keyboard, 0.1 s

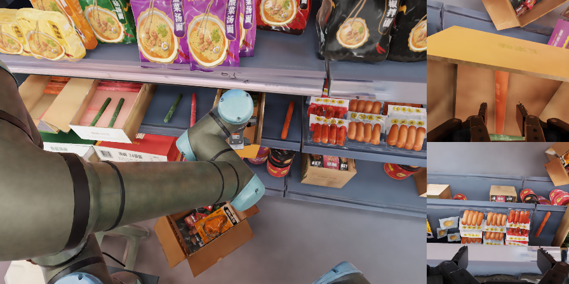R 410 319 229, 8 87 48, -99 0 15, 88. L 12 667 485, 0 88 48, -100 0 -1, 40. Camera 745, -8 84 53, 100 9 0

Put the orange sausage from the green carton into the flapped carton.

L> f2 w1 x1
